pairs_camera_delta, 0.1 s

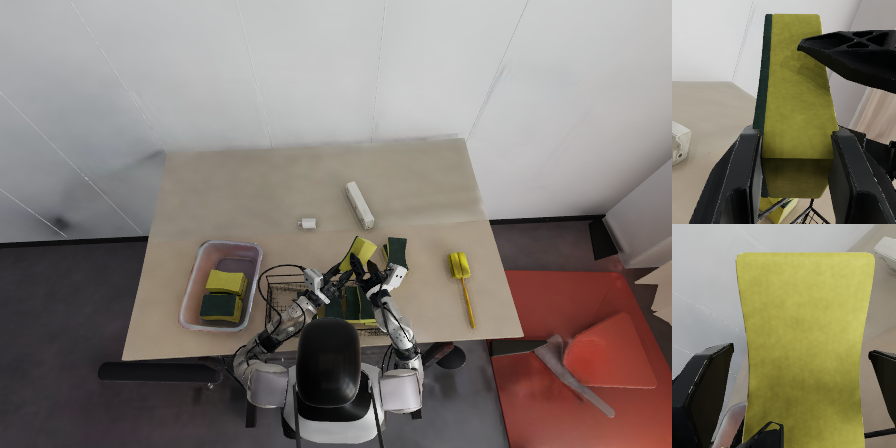R 68 97 978, -38 -75 54, 61 24 76, 72. L 31 117 981, 71 -68 19, 62 47 -63, 27. Camera 1110, -2 -50 -86

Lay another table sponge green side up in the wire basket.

R: grip=+1 | L: position x=+1 y=+0 z=-1 rotation rx=+0.2 ry=+0.3 rz=+0.3 grip=-17
